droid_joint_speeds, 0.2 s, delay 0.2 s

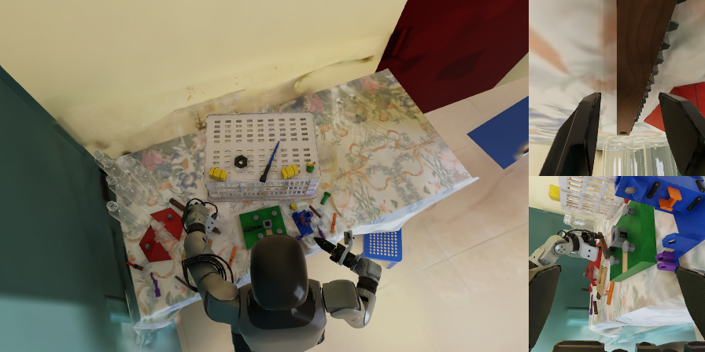R joints -3 -19 -27 8 39 65 68, 201 -159 93, 61 77 -18, 6 -28 -96, 82. L joints -63 38 -54 68 65 -17 -40, 358 308 16, 30 39 -87, -80 61 0, 41. Camera -43 47 1163, 43 -3 -90, -6 -100 0

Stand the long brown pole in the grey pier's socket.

[0.00, 0.00, 0.00, 0.00, 0.00, 0.00, 0.00, 0.00, 0.02, 0.04, 0.02, -0.08, -0.02, 0.01, -0.05, 1.00]
